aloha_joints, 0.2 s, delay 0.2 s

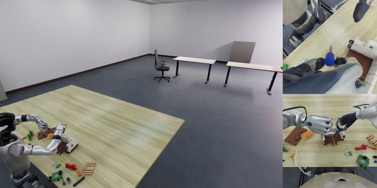R joints -61 -48 41 1 5 0 54, 292 -33 220, -48 35 -81, 70 71 -11, 15, tips -6 81 132, -3 109 131, -11 81 86, -26 81 86, -39 85 77. L joints -74 70 -68 -5 84 -25 64, 267 21 265, 47 -62 -63, -68 -71 19, 38, tips 0 72 135, 0 125 135, 12 82 88, 27 82 88, 40 85 79. Camera -206 -1270 1109, 76 50 -41, 55 -84 0
[-1.290, 1.218, -1.190, -0.081, 1.468, -0.445, 1.115, 0.42, 0.000, 0.072, 0.135, 0.000, 0.125, 0.135, 0.012, 0.082, 0.088, 0.027, 0.082, 0.088, 0.040, 0.085, 0.079, -1.059, -0.846, 0.709, 0.011, 0.092, -0.005, 0.947, 0.16, -0.006, 0.081, 0.132, -0.003, 0.109, 0.131, -0.011, 0.081, 0.086, -0.026, 0.081, 0.086, -0.039, 0.085, 0.077]

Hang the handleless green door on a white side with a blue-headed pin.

[-1.114, 1.383, -1.170, -0.101, 1.278, -0.370, 1.138, 0.48, 0.001, 0.072, 0.135, 0.000, 0.124, 0.135, 0.012, 0.082, 0.088, 0.027, 0.082, 0.088, 0.040, 0.086, 0.079, -1.005, -0.946, 0.669, 0.183, 0.011, -0.551, 0.953, 0.00, -0.006, 0.081, 0.132, -0.003, 0.109, 0.131, -0.011, 0.081, 0.086, -0.026, 0.081, 0.086, -0.039, 0.085, 0.077]
